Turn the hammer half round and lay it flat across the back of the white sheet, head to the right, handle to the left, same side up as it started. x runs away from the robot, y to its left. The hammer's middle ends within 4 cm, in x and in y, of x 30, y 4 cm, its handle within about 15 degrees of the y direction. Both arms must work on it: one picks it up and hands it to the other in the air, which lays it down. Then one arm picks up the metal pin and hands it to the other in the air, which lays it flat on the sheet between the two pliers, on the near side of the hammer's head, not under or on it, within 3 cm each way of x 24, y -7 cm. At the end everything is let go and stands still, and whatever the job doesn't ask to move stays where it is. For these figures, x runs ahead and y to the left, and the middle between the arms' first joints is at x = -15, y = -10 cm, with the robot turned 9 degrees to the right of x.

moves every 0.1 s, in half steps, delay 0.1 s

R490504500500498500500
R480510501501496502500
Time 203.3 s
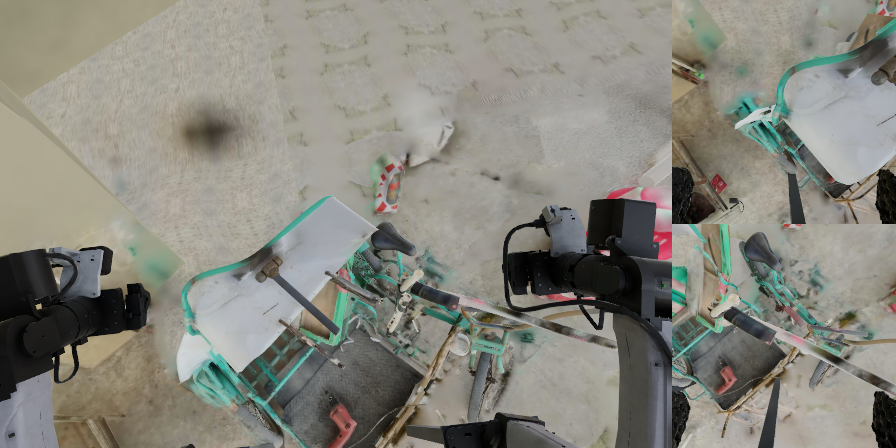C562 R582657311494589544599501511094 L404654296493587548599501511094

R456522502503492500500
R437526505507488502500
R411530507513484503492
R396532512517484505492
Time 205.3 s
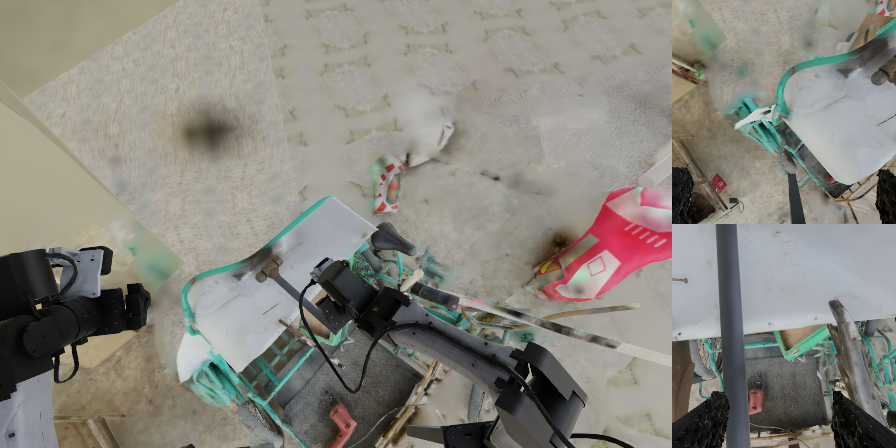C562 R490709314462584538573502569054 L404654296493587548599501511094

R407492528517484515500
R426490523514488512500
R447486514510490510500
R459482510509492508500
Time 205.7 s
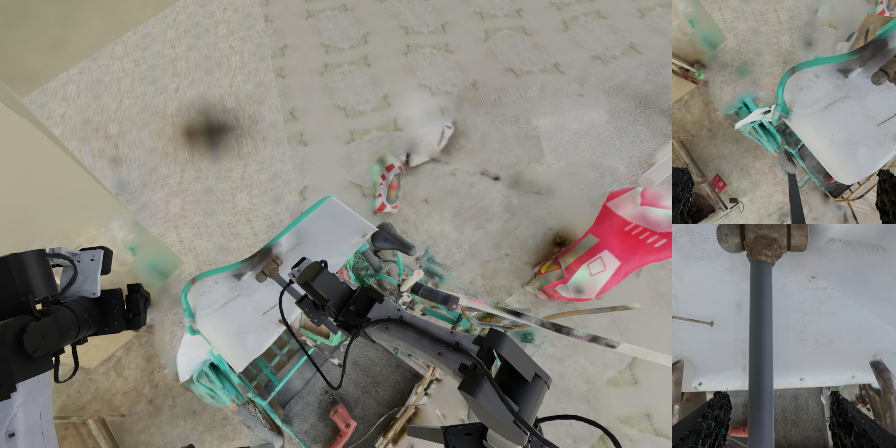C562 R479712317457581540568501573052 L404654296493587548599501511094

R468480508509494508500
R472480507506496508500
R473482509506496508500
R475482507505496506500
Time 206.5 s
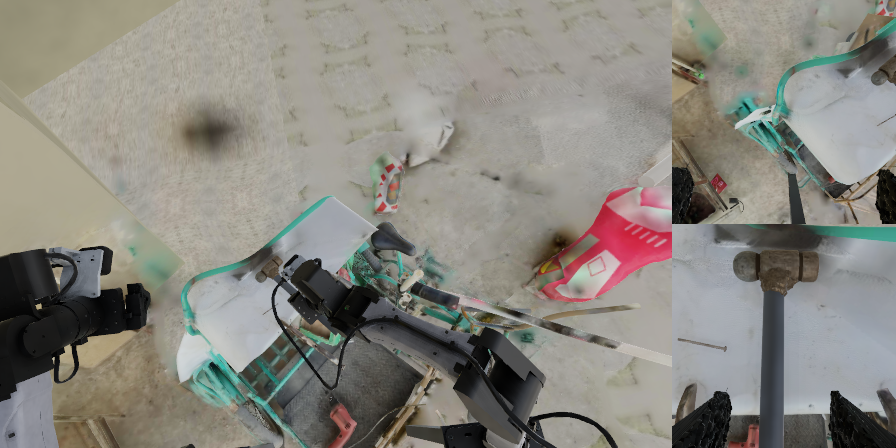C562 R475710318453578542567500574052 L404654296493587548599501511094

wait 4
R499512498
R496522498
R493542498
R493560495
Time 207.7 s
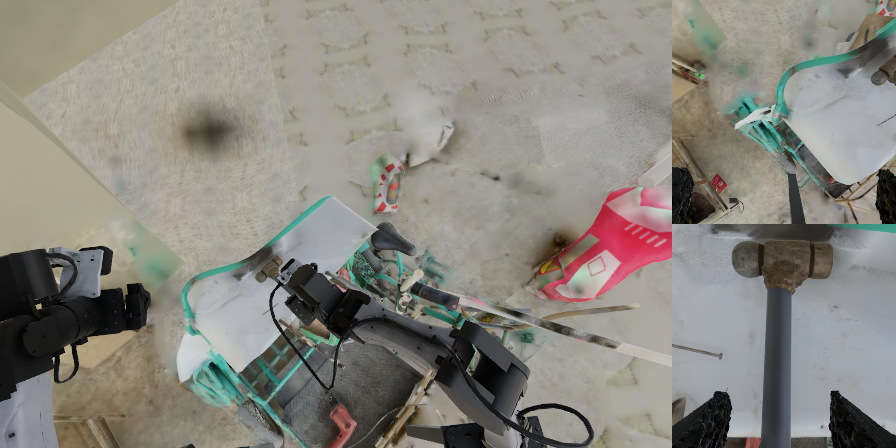C562 R472716319452577542566500575052 L404654296493587548599501511094

R509546492
R511542491
R511538491
R511538491
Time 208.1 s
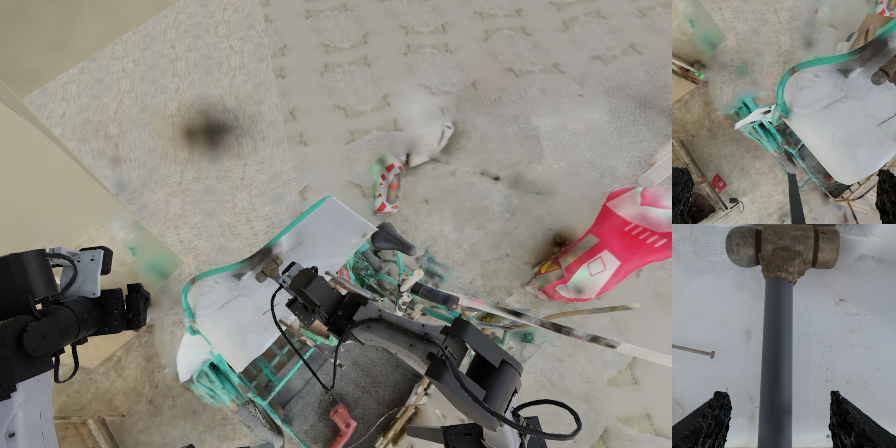C562 R472721319452577542566500575052 L404654296493587548599501511094

R510536490
R512538490
R512538490496502495500
R514534489496502495500
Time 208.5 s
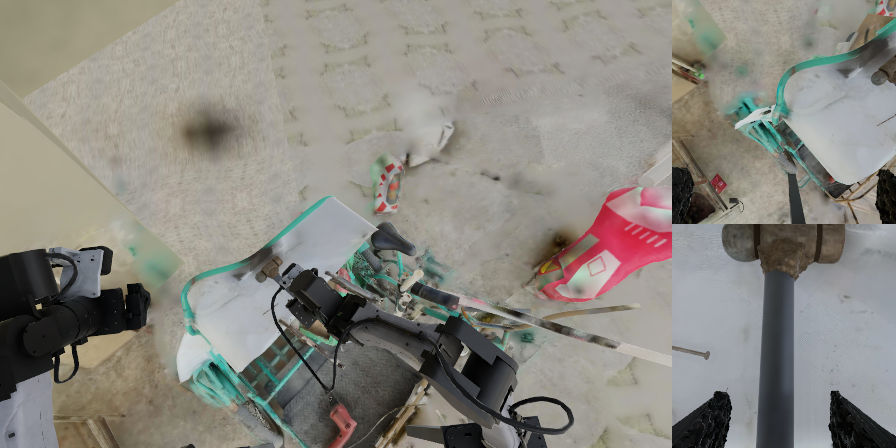C562 R471724319451576543566500575052 L404654296493587548599501511094

R514530489496502495500
R514524489
R514522489
R514522489496502495500
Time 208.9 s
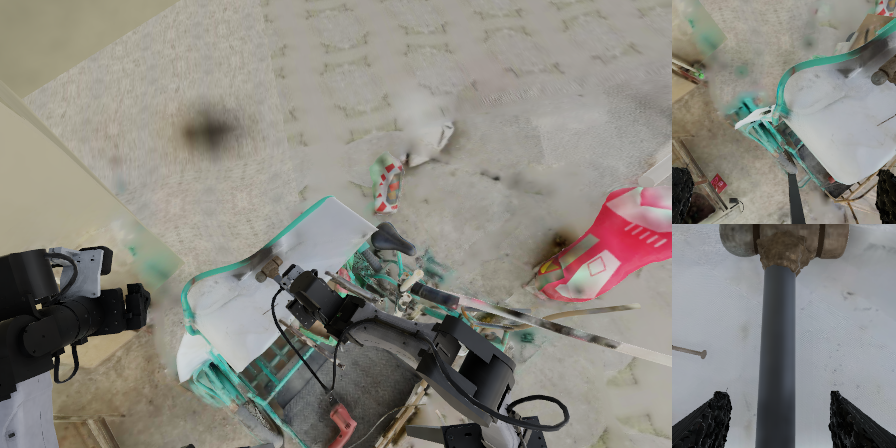C562 R471725319451576543566500575052 L404654296493587548599501511094

R516524487496502495500
R512520490496502495500
R508512494
R503504497
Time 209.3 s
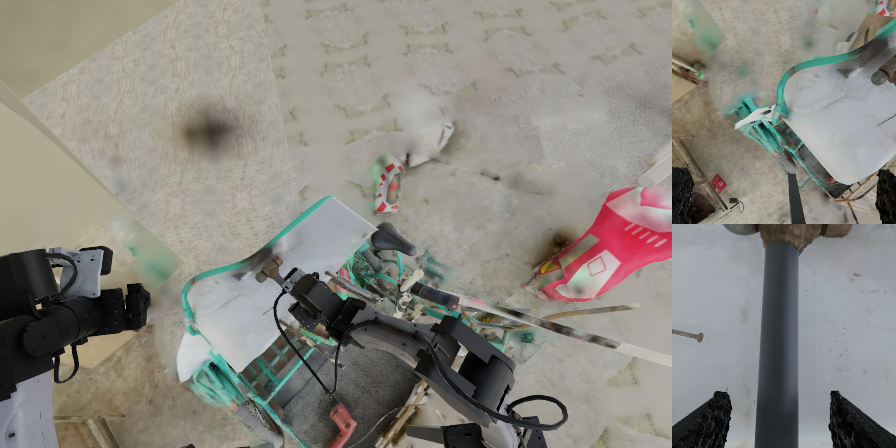C562 R473727318452577542566500576052 L404654296493587548599501511094

R503504497
R503504497
R504504499
R504504499
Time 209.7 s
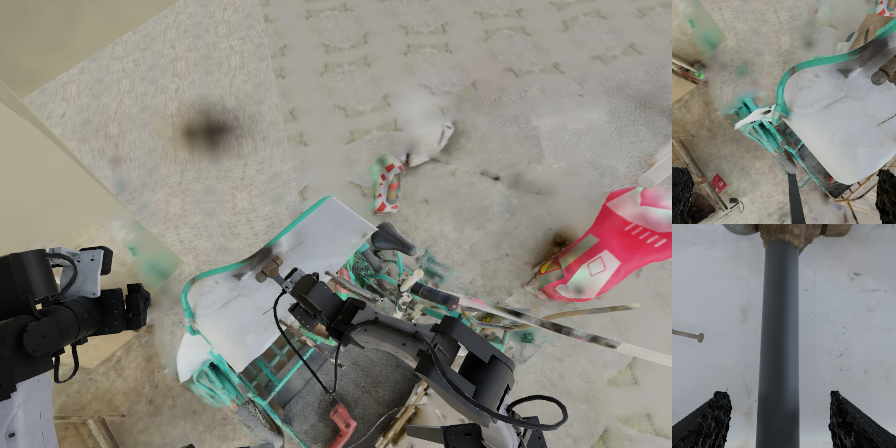C562 R473727318452577542566500575052 L404654296493587548599501511094

R504504499
R504504499
R504504499
R503504497
R504502499
R503502497499500498460
R504504499499500498460
R504504499499500498467
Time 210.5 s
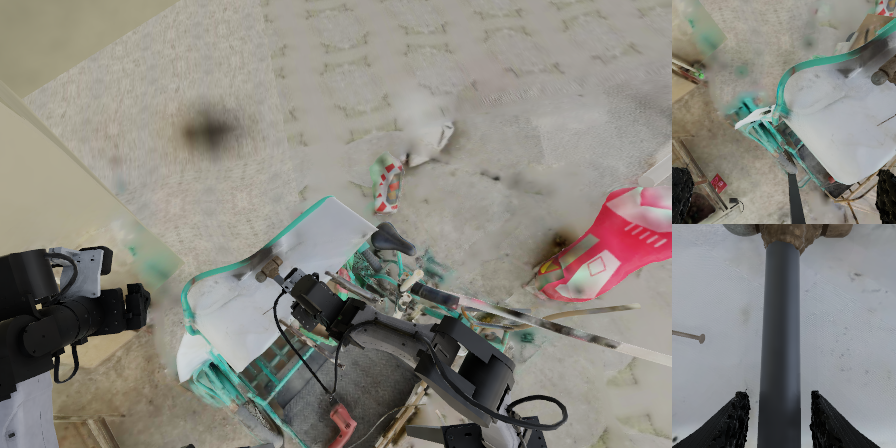C562 R472727318452577542566501575034 L404654296493587548599502511094

R504504499499500498481
R504504499499500498481
R504504499499500498481
R504496499 L505508503497498500500
R504492499 L511516507493494498500
R504476499 L522536518486488496492
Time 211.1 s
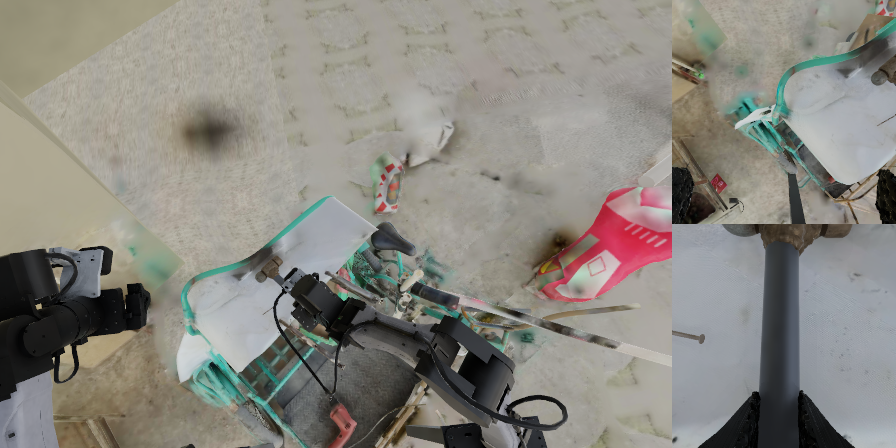C562 R472727318452577542566501575019 L405654296493587548599501511094

R504460499 L531554526481482492492
R501440494499502498490 L542578536472472491487
R497420493500504500490 L545588543468462489491
R484406480500516500490 L549592548467458491486
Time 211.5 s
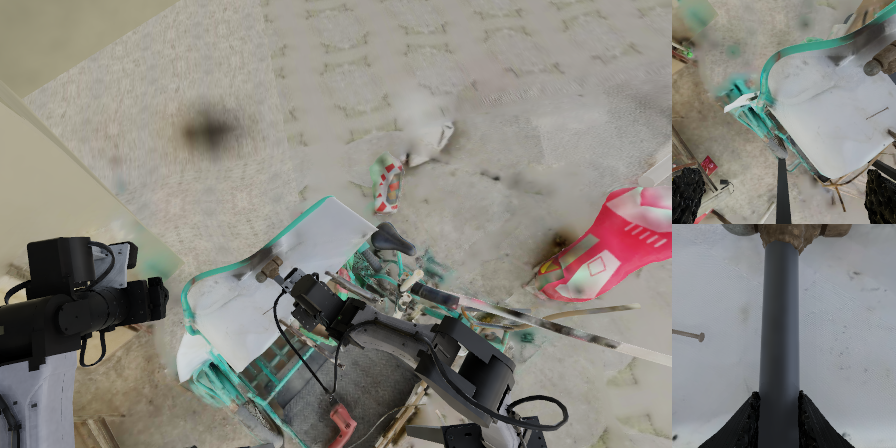C562 R473727317453578541566500575020 L412663299495593538599499515081

R471398467503526503490 L549594548467454491490
R455396457505534506490 L550592547468452492487
R445394454509538511490 L553590547469454494492
R446394469511534514490 L559580548475458494490
